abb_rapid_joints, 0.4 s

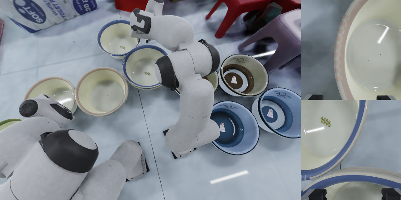R joints -5 33 0 -91 23 124 38, 699 -198 212, 6 32 -95, -19 -93 -32, 53. L joints 31 -1 0 -149 -3 166 -39, 420 442 200, 26 14 -95, 84 46 30, 53. Camera 75 -2 926, 26 -10 -96, -38 -93 0
T_ROB_R: MoveAbsJ [-5.1,32.9,-0.4,-91.4,23.0,123.9,38.1], vmax, fine, tool0;
T_ROB_R: g_MoveTo 52.9;
T_ROB_L: MoveAbsJ [31.4,-0.9,0.3,-149.1,-3.2,165.6,-39.1], vmax, fine, tool0;
T_ROB_L: g_MoveTo 53.2;

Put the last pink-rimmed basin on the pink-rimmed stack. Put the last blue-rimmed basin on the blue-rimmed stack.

T_ROB_R: MoveAbsJ [-8.4,40.7,1.3,-82.7,31.2,127.1,43.2], vmax, fine, tool0;
T_ROB_R: g_MoveTo 53.1;
T_ROB_L: MoveAbsJ [27.6,0.0,1.7,-152.8,-42.5,178.1,0.7], vmax, fine, tool0;
T_ROB_L: g_MoveTo 53.4;
